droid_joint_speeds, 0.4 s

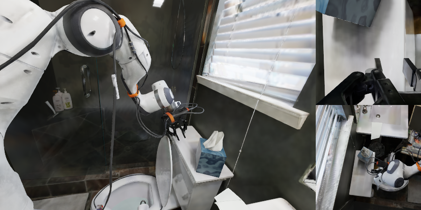R joints -42 31 -2 -106 -47 142 -15, 441 -524 113, -17 -47 -86, -19 88 -44, 35. Camera -182 -355 558, 93 -2 -38, 1 -100 8

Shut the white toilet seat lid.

[0.05, 0.00, -0.05, 0.00, 0.06, 0.01, -0.04, 0.60]
